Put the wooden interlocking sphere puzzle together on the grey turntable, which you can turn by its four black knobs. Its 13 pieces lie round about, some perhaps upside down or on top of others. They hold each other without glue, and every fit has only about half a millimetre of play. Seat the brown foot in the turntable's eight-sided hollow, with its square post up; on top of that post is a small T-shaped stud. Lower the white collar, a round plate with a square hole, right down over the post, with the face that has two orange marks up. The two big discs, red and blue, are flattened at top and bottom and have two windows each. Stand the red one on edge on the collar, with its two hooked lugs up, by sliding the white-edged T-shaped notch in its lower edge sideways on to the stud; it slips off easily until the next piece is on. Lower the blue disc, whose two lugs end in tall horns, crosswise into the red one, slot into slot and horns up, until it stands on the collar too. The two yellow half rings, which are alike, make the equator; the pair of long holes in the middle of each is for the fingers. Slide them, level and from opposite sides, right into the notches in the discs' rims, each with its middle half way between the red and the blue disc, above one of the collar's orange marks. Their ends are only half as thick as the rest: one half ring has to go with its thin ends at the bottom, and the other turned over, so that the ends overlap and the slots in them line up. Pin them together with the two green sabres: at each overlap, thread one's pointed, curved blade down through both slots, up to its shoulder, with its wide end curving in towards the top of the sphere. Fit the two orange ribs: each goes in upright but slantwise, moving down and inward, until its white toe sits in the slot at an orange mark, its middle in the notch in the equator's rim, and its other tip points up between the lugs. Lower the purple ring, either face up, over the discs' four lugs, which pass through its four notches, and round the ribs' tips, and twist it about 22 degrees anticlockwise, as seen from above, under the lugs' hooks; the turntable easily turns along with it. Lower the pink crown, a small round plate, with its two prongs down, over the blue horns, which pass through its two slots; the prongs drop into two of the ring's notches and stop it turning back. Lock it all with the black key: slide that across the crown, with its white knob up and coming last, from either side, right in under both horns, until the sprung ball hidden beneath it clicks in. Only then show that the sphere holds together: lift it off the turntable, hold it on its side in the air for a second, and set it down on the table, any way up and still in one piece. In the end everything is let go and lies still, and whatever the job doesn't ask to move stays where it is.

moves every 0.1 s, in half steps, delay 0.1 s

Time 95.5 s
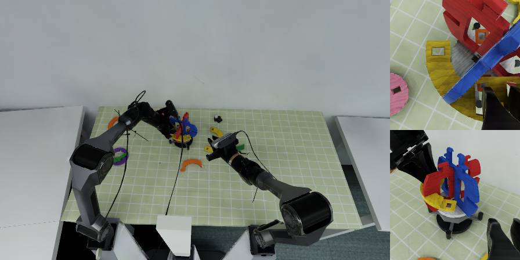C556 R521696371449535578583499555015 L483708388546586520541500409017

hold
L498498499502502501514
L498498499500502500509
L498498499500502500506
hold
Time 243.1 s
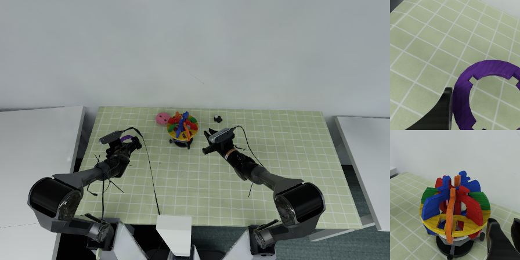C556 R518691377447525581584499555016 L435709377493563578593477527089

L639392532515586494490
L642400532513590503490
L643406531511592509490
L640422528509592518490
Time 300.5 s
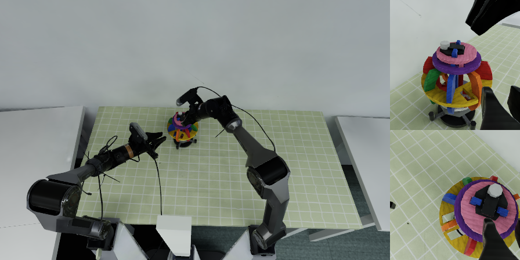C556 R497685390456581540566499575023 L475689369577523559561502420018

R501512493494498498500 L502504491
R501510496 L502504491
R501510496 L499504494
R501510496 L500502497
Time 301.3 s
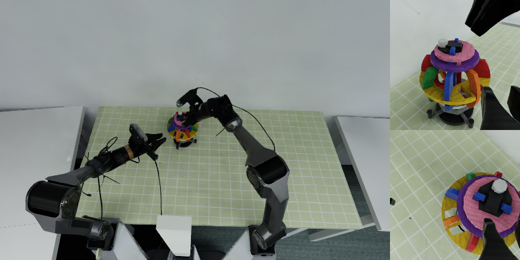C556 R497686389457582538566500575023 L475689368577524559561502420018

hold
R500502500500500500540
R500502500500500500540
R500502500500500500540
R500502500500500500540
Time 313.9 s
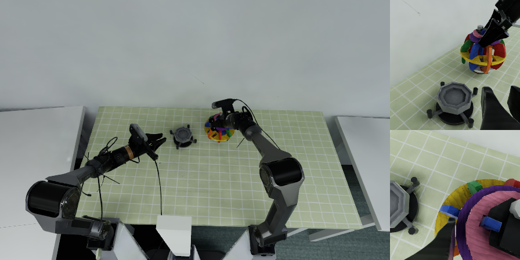C556 R535706400482582554595500532090 L475689368577524559561502420018

R500514503500500500490
R499516504
R499514504
R497510503
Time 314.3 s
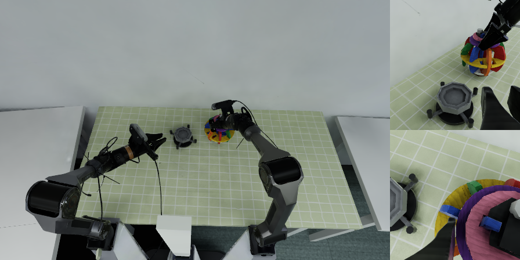C556 R535709399482583553595500532090 L475689368577524559561502420018

R497504503
hold
hold
hold
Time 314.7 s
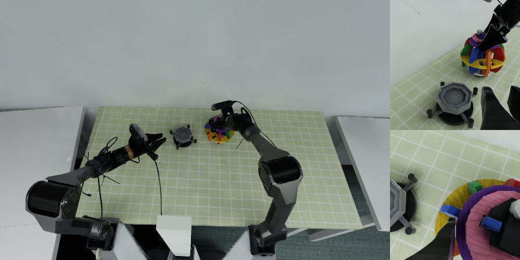C556 R535709400482582554595500532090 L475689368577524559561502420018

R500502503500500500514
R499502502500500500511
R500500500500500500509
R501504496
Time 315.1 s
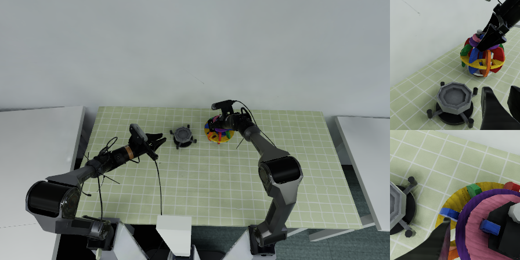C556 R535708401482581555595500532099 L475689368577524559561502420018

R502506494
R502506494
R501506496
R501506496
R503496490
R504486483
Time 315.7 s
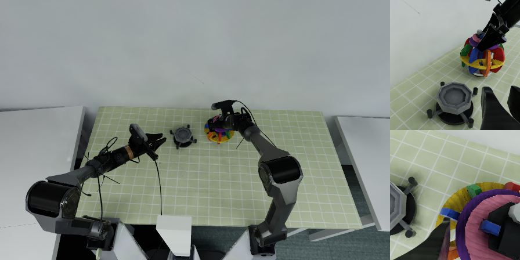C556 R535708400482582554595500532099 L475689368577524559561502420018

R508472475
R510462469
R512456466
R513454462
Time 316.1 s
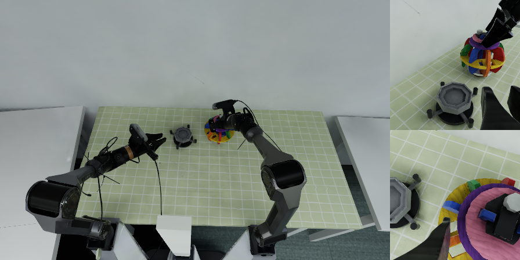C556 R535703396481582554595500532099 L475689368577524559561502420018

R515452460
R515452460
R513468472
R510486485
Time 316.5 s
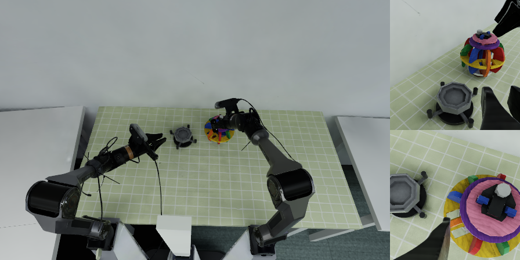C556 R536694391481582555594500533099 L475689368577524559561502420018

R509500492
R508502496
R508502496
R508500496
R507500498
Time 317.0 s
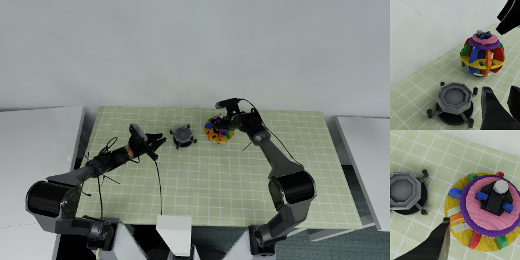C556 R537694390481582554594500533099 L475689368577524559561502420018

R504500498
hold
hold
hold
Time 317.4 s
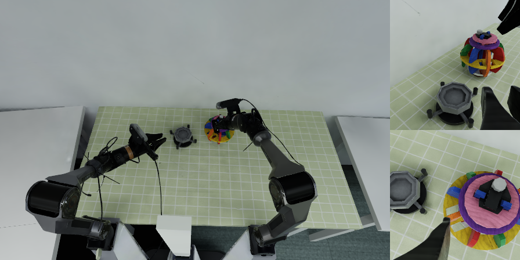C556 R537694390481582554595500532099 L475689368577524559561502420018

hold
hold
hold
hold
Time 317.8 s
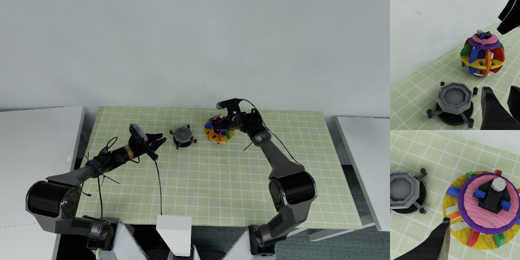C556 R538694390482582554595500532099 L475689368577524559561502420018

hold
hold
hold
hold
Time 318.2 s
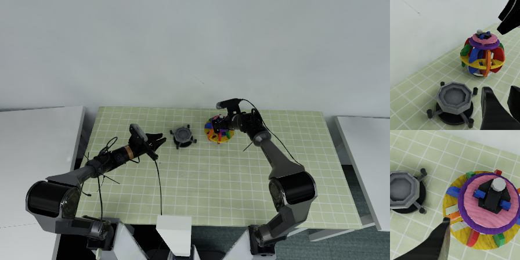C556 R538694390482582554595500532099 L475689368577524559561502420018

hold
hold
hold
hold
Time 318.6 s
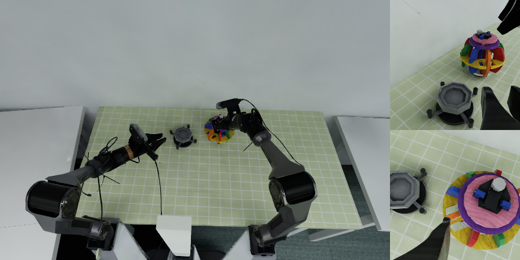C556 R538694390482582554595500532099 L475689368577524559561502420018

done
